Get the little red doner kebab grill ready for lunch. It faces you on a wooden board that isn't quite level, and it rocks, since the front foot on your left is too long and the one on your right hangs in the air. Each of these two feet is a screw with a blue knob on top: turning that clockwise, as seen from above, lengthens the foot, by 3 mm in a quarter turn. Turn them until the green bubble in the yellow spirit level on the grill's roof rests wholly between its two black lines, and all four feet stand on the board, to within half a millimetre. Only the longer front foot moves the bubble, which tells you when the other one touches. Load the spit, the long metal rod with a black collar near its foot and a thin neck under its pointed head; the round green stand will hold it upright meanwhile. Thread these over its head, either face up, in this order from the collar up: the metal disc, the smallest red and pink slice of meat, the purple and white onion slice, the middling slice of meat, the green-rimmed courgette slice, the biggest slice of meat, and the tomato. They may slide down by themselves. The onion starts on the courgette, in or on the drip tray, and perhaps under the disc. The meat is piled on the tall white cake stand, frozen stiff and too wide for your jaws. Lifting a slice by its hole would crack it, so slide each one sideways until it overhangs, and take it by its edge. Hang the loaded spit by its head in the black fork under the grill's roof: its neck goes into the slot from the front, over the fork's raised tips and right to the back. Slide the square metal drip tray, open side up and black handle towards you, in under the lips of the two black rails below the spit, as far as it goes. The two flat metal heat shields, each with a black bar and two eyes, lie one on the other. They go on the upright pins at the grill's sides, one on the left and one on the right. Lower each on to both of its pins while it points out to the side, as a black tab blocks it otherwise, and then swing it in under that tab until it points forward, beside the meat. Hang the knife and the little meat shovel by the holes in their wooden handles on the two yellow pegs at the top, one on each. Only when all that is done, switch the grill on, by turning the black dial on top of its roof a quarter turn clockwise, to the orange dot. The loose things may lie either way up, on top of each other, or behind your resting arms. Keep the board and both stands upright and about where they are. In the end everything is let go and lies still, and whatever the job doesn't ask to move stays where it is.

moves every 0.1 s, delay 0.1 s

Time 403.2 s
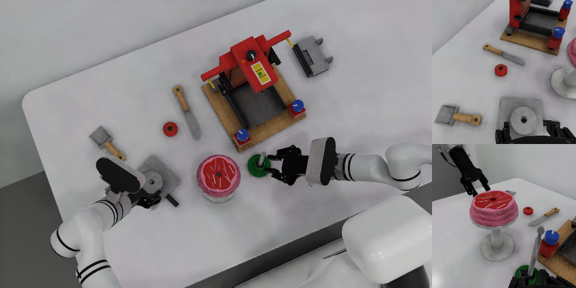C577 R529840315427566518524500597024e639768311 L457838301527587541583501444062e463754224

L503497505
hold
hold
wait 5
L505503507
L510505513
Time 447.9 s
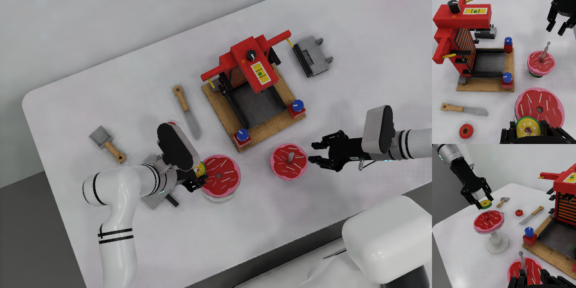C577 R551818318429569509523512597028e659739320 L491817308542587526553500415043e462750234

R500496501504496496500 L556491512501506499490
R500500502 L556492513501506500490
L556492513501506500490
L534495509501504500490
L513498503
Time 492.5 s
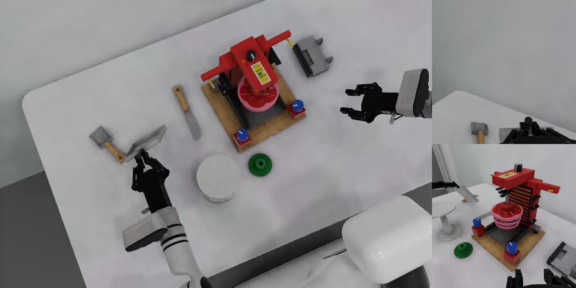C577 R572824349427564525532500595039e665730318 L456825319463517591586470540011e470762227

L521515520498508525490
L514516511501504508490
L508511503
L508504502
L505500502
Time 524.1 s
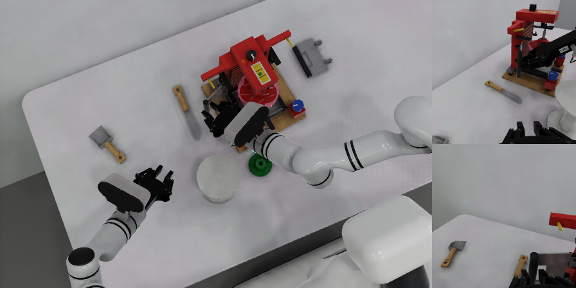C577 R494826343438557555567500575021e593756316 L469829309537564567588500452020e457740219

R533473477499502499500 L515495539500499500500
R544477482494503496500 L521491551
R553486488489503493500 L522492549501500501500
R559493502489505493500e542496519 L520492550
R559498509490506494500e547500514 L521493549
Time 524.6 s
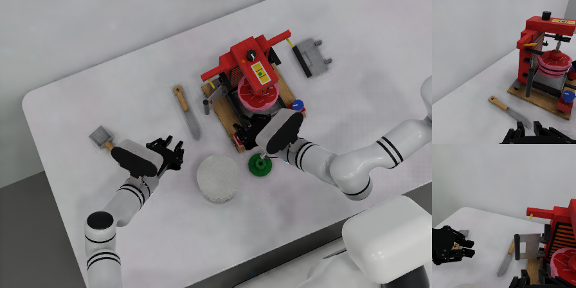C577 R513817334444566550569503573021e603753323 L476827328535565568589500454020e457740230

R560507517493509497500 L521492550501500500500
R557510521498510499500 L521493549
R556516525502512498500 L515495530
R552518528504513497500e537518486 L508498511
R548522531501511496500e536515486
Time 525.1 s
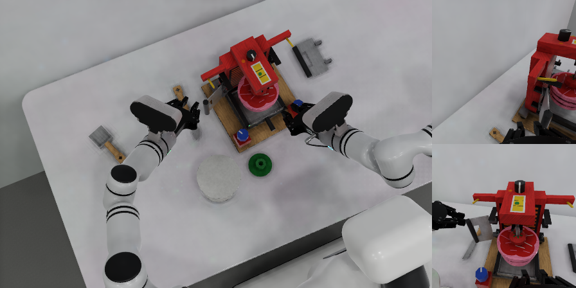C577 R541820343455571554580504560021e624755326 L484823347535564569589500455020e462740247

R545525532498511497500
R539528539497510497500
R533530541497508497500
R527531544498507497500
R523534544498507497500e505505495
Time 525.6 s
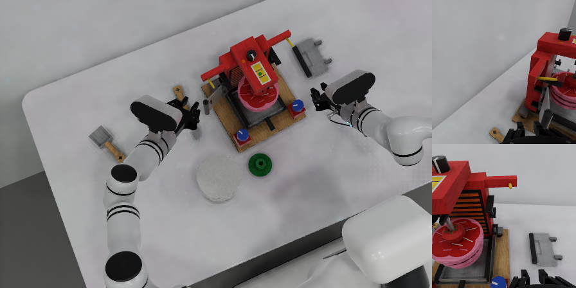C577 R561835363469575558589501546021e636758322 L484824347535564568589500454020e462740247

R505532524498504498500e492516490
R490532502498503500500
R486519492
R494506496
hold
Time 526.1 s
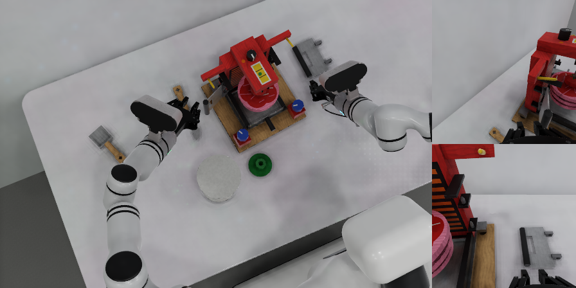C577 R560846369473577558591501542021e633762319 L484824347535564568589500454020e463741247

hold
hold
L503506507
L507513515
L514510508500497500500
L518504498500494500500
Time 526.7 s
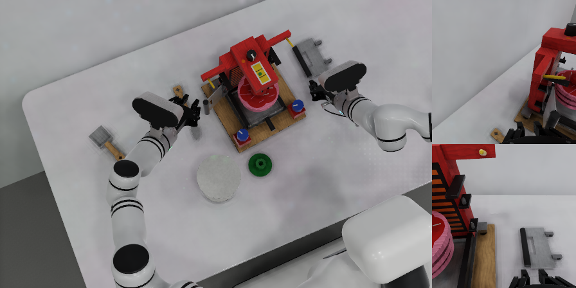C577 R560846369473577558591500542021e633762319 L485827350534564569590500456020e465743249

L514501490500492501500
L514499490501492500500
L516498490501490500500
L514498492500487500500
L515497494500486500500
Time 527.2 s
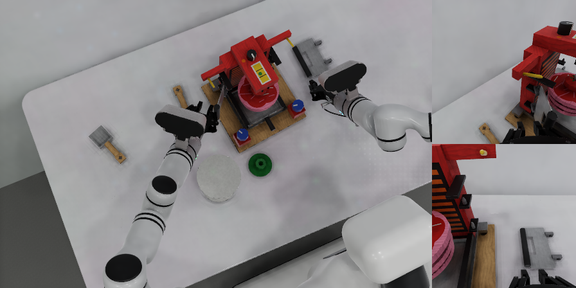C577 R560846369473577558591500542021e633762319 L494828346520565573596500473020e463741246

L515497496501486500500
L518498497501486499500
L520500498500486499500
L516500500500490499500
L512500501500494499500
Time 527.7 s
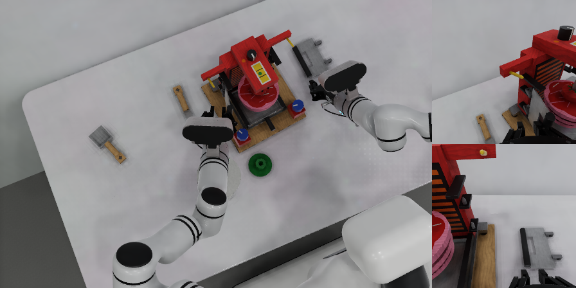C577 R560846369473577558591500542021e633762319 L501828344503564577600500496020e466743251

L507499501500494500500e508503511
L508498502500495500500e509502511
L509499502500496500500
L507500501500495500500
L501495495
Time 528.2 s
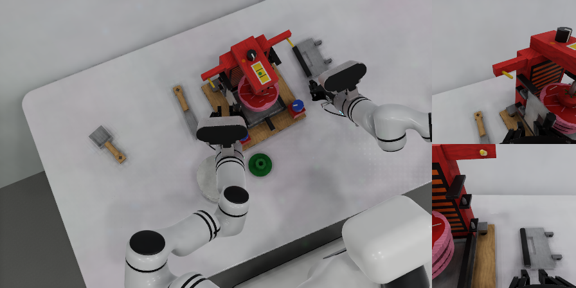C577 R560846369473577558591500542021e633762319 L503828345495564576600501506020e469744254

L495491490
L486488487
L485488487
L490492492
L494497498
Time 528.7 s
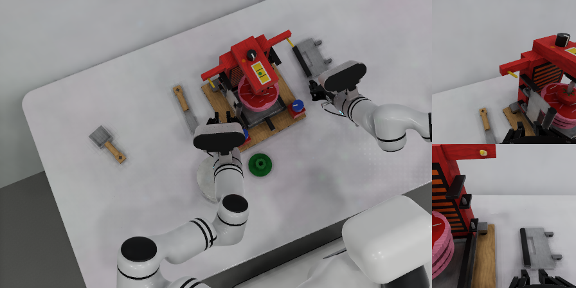C577 R560846369473577558591500542021e632762319 L500823340495564576600500507020e466742252

hold
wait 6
R494501513
R487502527
R488500523
R488500519
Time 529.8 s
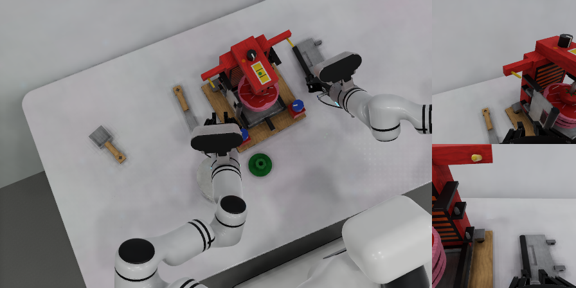C577 R557847377473576559591500542021e628761321 L500823340495564576600500507020e466742252

R488502519
R488500521
R492500512e491502499
R494504508e493504496
R496509506
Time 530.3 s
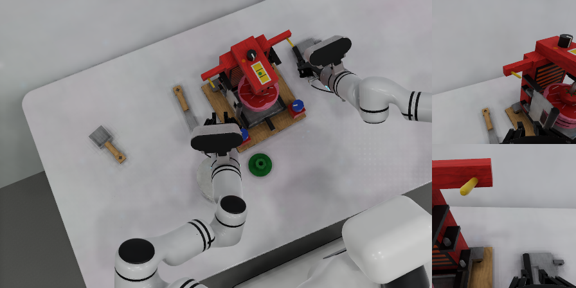C577 R553848385473576558591500542021e622760322 L500823340495564576600500507020e466742252

R496508507
R495505505
R497505502
R498507499
R499508499
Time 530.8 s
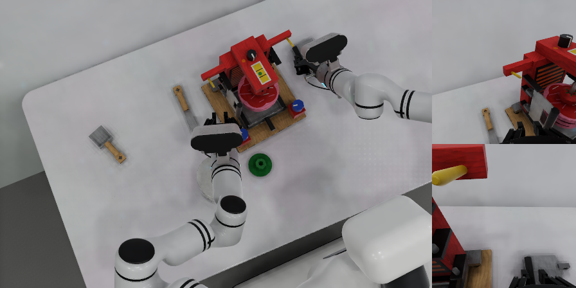C577 R552851387473577558591500542021e618761321 L500823340495564576600500507020e466742252

R499508499
R500505499
R499503499500499500494
R500502499500499500494
R501502499500500500487
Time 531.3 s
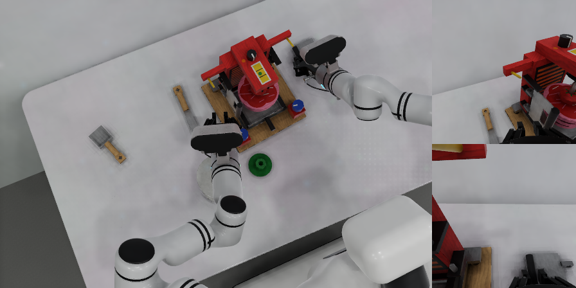C577 R551853387472577558591500542016e617762320 L500823340495564576600500507020e466742252

R500501499500500500490
R500501499500500500494
R501501499500500500494
R500501499500500500494
hold
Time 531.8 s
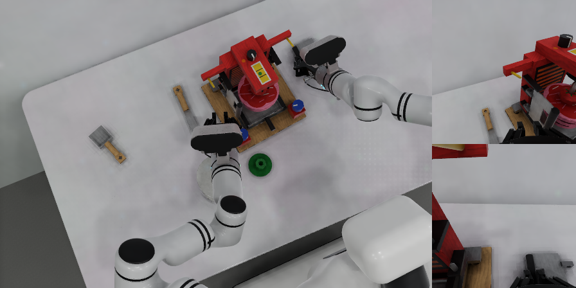C577 R551853387472576559590500543013e618761321 L500823340495564576600500507020e465742249

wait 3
R501487499500499499490 L509495483503506499500
R501473498501498498490 L518491467507512498500
R504467496508486487490 L520493457507513499500
R507469491513474477490 L518493457508512499500
R506475489514469474490 L520492458508513498500
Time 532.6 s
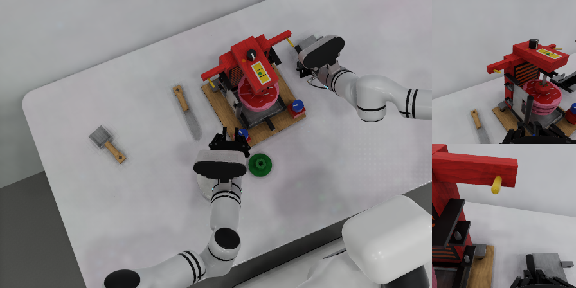C577 R553843382474576559578481559013e621756325 L508818326510554583599498489020e461745234

R507479493515469473490e503484510 L519493456508513499500e495502448
R506484495515470472490e497487507 L519492457509512500500e499501450
R503487494514470472490 L520492457509512500500
R502488496514470471490 L511498473505507500500
R500487498514470471490 L501503489501502502500
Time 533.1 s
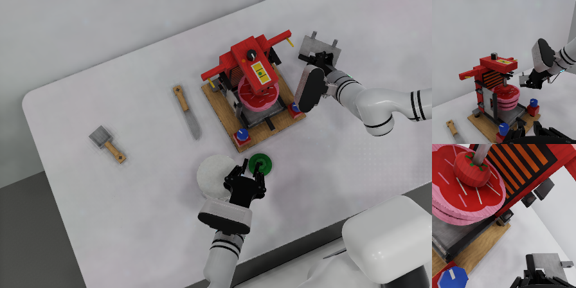C577 R556837378478573565514437576013e619748330 L518814308528542586595499469020e459746213

R499488498513471470490e490495501
R498488499513471470490e493501499
R498492496511472471490
R498492496511472470490
R496489497511472469490e485496499
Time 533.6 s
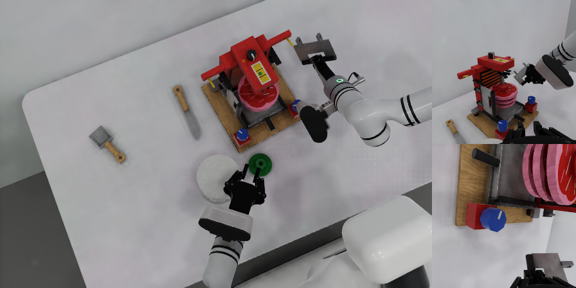C577 R557833377483570570440436549013e612743331 L517814307528542587595500469020e460746211

R496490497511471468490e489501497
R495491497510473469490
R492490499510473468490
R485486501510473468490e478495495
R484486501509473468490e481500493
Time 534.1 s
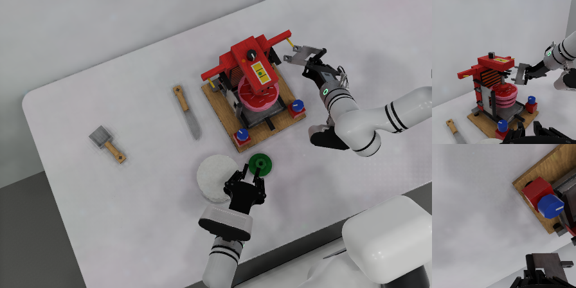C577 R555829376487566574402478503013e604740331 L517814307528542587595500469020e460746211

R490493500505486483490
R496496501502497496490
R499498501
R499498501
R499498501
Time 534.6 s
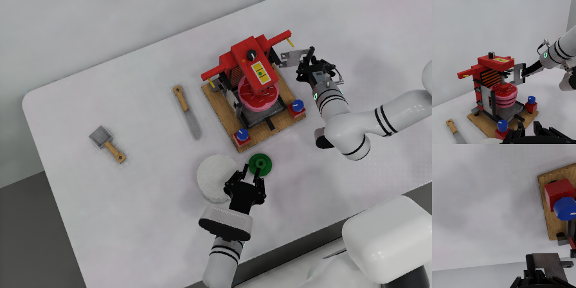C577 R552827376488565575401500485013e599740329 L517814307528542586595500469020e460746211

R498499501
R498499501
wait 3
R498500499500501500490
R497501498500502501490
R495501498e502513496
R494501499499501499490e504516495
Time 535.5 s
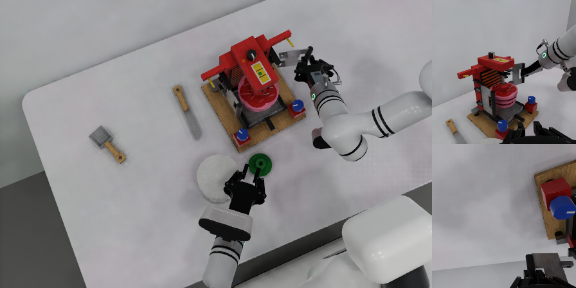C577 R550826376489564576401500485013e598741328 L517814307528542586595500469020e460746211

R496502499
R494502497
R492502497
R493501498e502513494
R495500499e505515495
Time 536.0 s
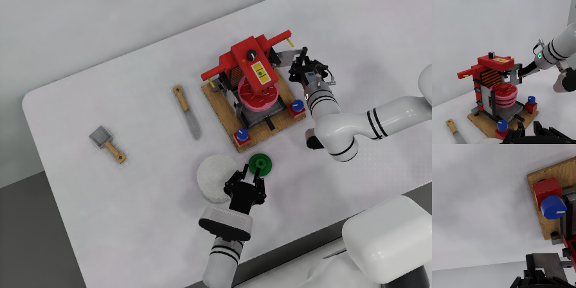C577 R547826375490565575401501486013e598745326 L517814307528542586595500469020e460746211

R499501499
R500502500
R501502500
R501503500
R501505500
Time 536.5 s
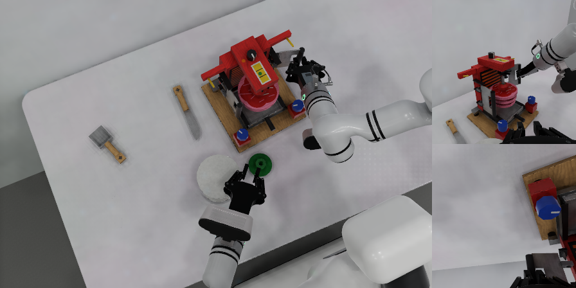C577 R547827375490565575401500486013e599749325 L517814307528542586595500469020e460746211

R501507500e504511495
R501508499e504513494
R502507498
R502507499
R501508500
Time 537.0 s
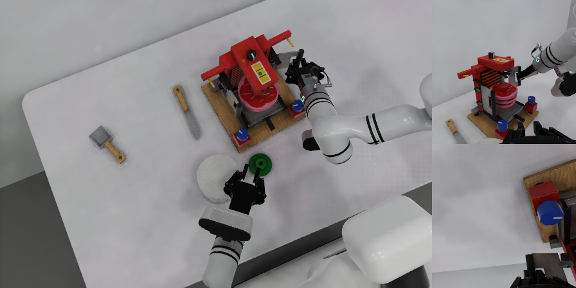C577 R546829375490565575401500486013e600752323 L517814307528542586595500469020e460746211

R501506499
R501503499
hold
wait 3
R501501500500501501514 L486506516495494499510
R500501500500500501508 L472512533490488498510
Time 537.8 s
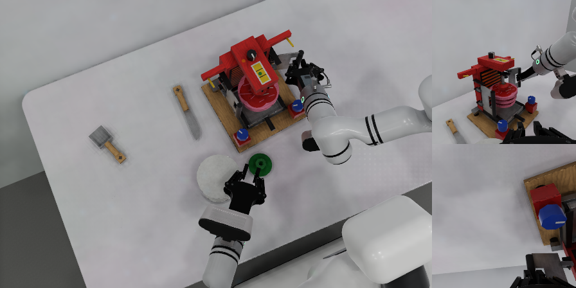C577 R547831375490565575401500487014e600753323 L515816309525545586596500472023e460746215

R500500500500500500506 L468511543489484496507
L468511543490484497500
L468512543491484498500
L468513544491484498500
R501492492 L469515544492484498500e512488556
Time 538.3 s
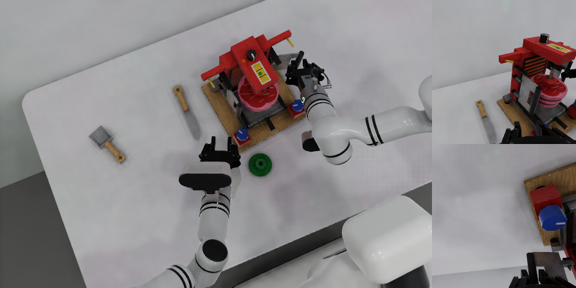C577 R547831375490565575401500487021e604751324 L498824329503561580600492503029e461743236

R503485483 L468515544493483499500
R519487493495482496500e551484524 L469518543493483500500
R536491508489465492500e594461536 L471519543493483499500
R547491525491461493500 L477527538494486499500
R535491525493460495500 L482533533496488499500
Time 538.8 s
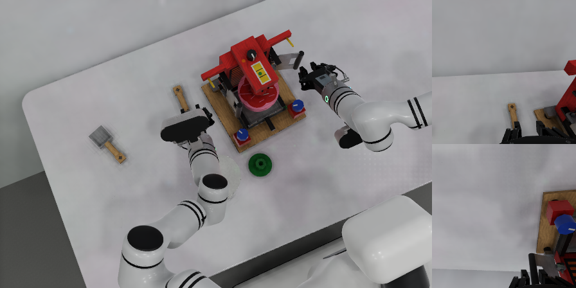C577 R555826373466575557416503446021e621741332 L479835349480570568594493534029e470741258

R512491525495459498500 L494523517498494499500
R491488527500460501500e494450507 L504507506
R484485520501474503500e486473504 L503500501
R490488514498490503500
R485499509495487502500 L499499501
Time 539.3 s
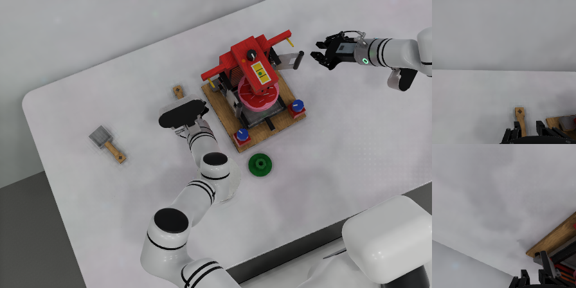C577 R556824380445577533454505412021e633722335 L478841353478572566592493539029e477744264

R477505513494481503500e507572487
R476509508492485503500e505574486
R479516490486489505500e502563487
R484518466484494507500e507539490
R486508461489500508500e509511495
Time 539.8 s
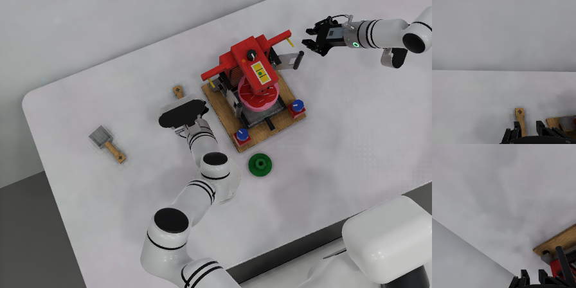C577 R548826384441577524466504406021e632732334 L478840354477572566592493539029e477744264

R496504471496506503500
R500500482501507500500
R495496483503506500500
R492494482503505499500
R491497482503509499500e516537488
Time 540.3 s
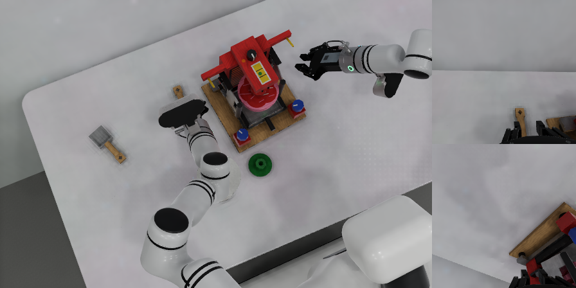C577 R546827372443577528454498411021e633732334 L478840354477572566592493539029e477744264

R491500483502511500500e510542486
R492502487501506500500
R496504490500503499500
R496501494500503500500
R495501494500503500500
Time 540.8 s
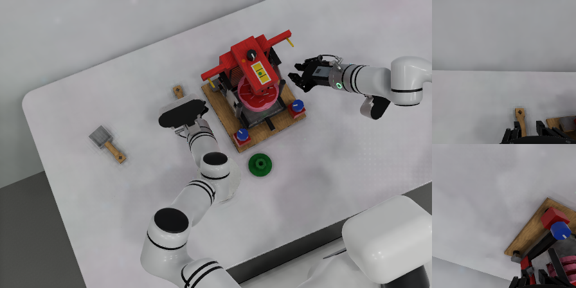C577 R543827367447577536443500418021e635743331 L478840354477572566592493539029e477744264

R495501495500503500500
R495500495500503500500
R504495498
R511491500
R517488505
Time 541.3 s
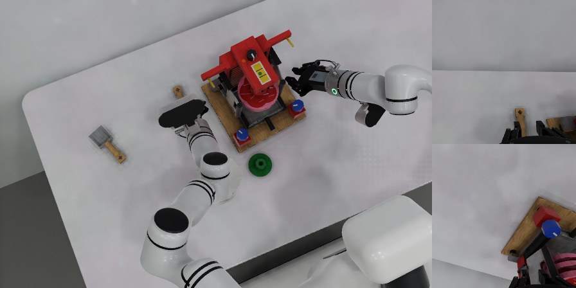C577 R543825365448576538441500420021e635744330 L478840354477572566592493539029e477744264

R518488505
R511492504
R505498502
hold
hold
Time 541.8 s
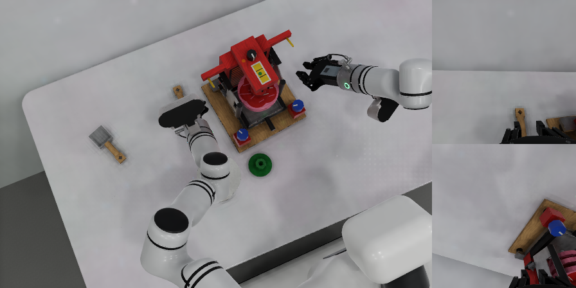C577 R547822367449577539440500420021e638743330 L478840354477572566592493539029e477744264

hold
R498488482501505502505
R496476464502510503505
R480482465503512505500
R469493481505515505500
R470504493503509504500
R478511499
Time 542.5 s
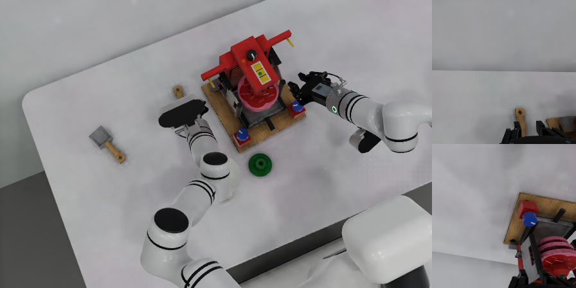C577 R538816356453570553425499434025e630753326 L478840354477572566592493539029e477744264

R492511507
R494507504500501499500
R495506504
R494506504
R498504503500500500491e501505497
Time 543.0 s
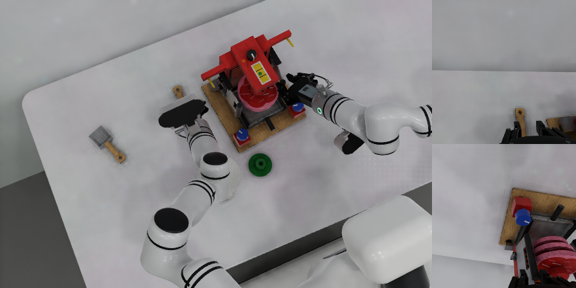C577 R536820360454571554424500436025e625756325 L478840354477572566592493539029e477744264

R502502501500499500491e504504497
R504501501500500500494
R505500502
R505500502
R505500503
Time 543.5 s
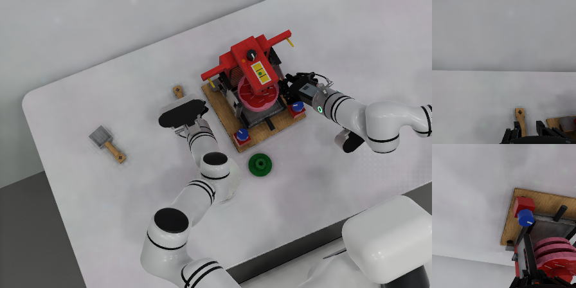C577 R537821360454571554424500435017e626757324 L478840354477572566592493539029e477744264

R503500501
hold
R501501500500500500510
R501501501500500500510
R500500500500500500507
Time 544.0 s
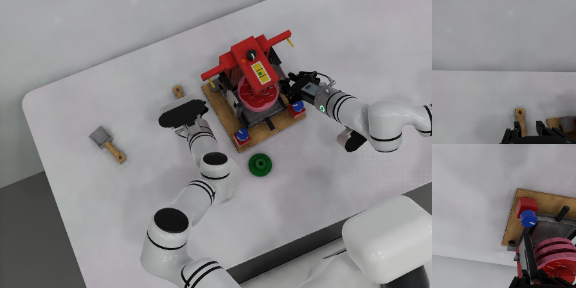C577 R538821361454571554424500435022e627757325 L478840354477572566592493539029e477744264

R501500500
hold
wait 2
R503495496
R506490492
R508488491
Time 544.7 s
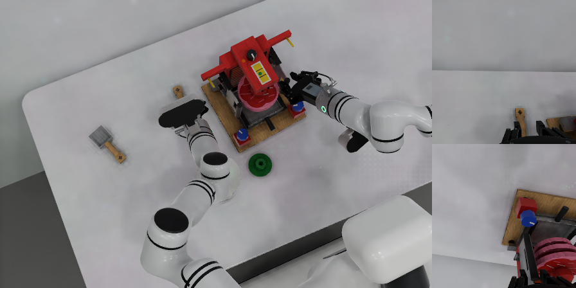C577 R539819360454571554424500435026e627756325 L478840354477572566592493539029e477744264

R509488492
R506493496
R502498500
hold
hold
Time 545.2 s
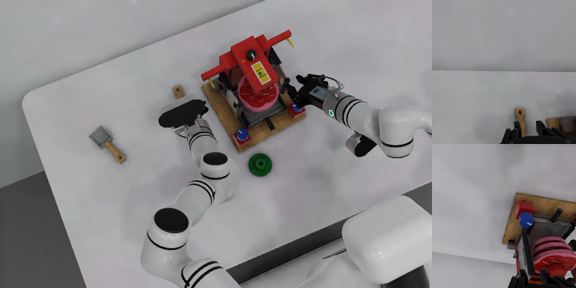C577 R541816357454571554424500435026e629756325 L478840354477572566592493539029e478745264

hold
L497509506
L495517510
L498520509
L503514504
L503512502
L502512501
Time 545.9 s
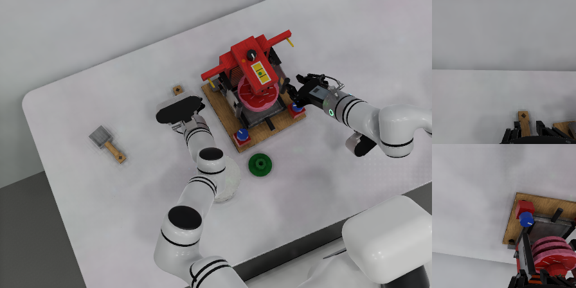C577 R541816357454571554424500435026e629756325 L476847358477571566592493539029e483750266

L501512500
L502508500
L502507499
L502508499
L502509499
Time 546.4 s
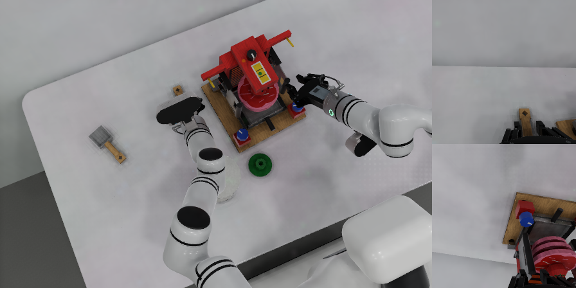C577 R541816357454571554424500435026e629756325 L476851358477571566592493539029e487753266

L502509499
L502507499500499499487
L502505499500499499487
L502502500500500500481
L501501499499500500488
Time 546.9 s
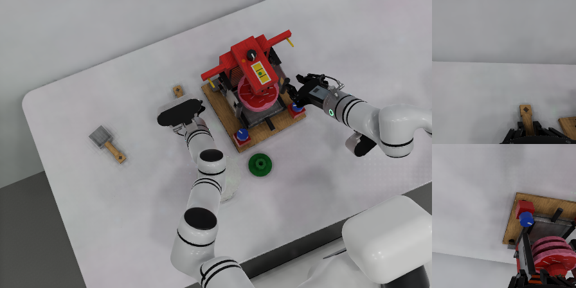C577 R541816357454571554424500435026e629756325 L476853358477571566592493540017e489755266

L501501499500500500492
L500501500500500499493
L500501499500500500493
hold
hold
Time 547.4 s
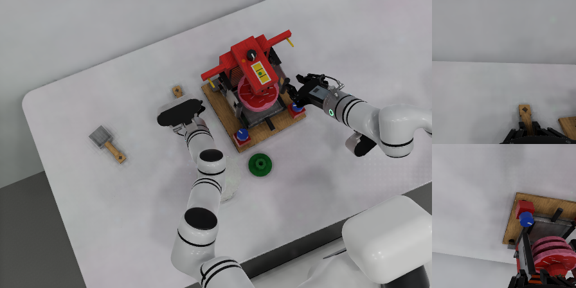C577 R541816357454571554424500435026e630754326 L476853358477571566591493540015e488754266

hold
hold
R508499493499491495500 L503484497499502500490
R517498487497481490500 L505467493499503500490
R523504490497470485500 L501451488499505501490
R523511494497462483500 L499446482499506502490
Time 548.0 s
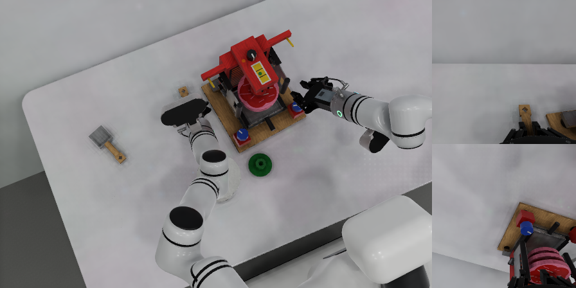C577 R545817351451579537446506416026e635745329 L481844354481573565593493535015e480746265

R525514498497459486500 L502445480499508502490
R522512498496465490500 L503446479499508502490
R514505504497477496500e502480502 L499466489500504502490
R510504503497481498500e503501499 L502467488500505501490
R509506497496482499500 L504479490500504501490
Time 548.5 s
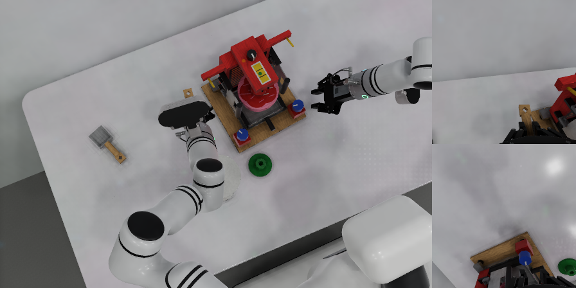C577 R554823349453588507501508400026e639727334 L484824346488574566597494524015e468727261

R514512494495477497500 L507469488500506501490e495465495
R509509494496480499500 L505478491500504501490e498473498
R512512492494477501500 L516472490500509501490
R509509492495480502500 L512484491500507501490
R513512491493475502500 L520478487500510501490
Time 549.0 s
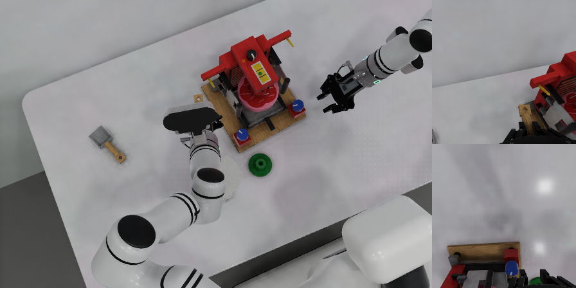C577 R560827347457589483543503410026e637734333 L490814339495575566599495513015e465714258

R508508491496480502500 L532480480499516502490
R501503495497495500500 L546481477499520501490
R498500497 L548492480501520501490
L550500482501521501490
L551512484501520500490
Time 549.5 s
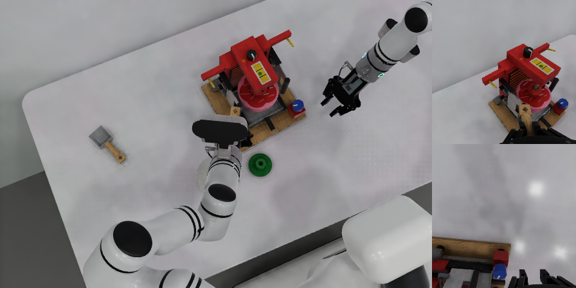C577 R563830345460587471559500420026e631738333 L512808328515576563598497479015e465710257

L551519487502519500490
L548531492502516499490
L543537497502514499490e513540518
L538544500501511500490e517543517
L536545502501510500490
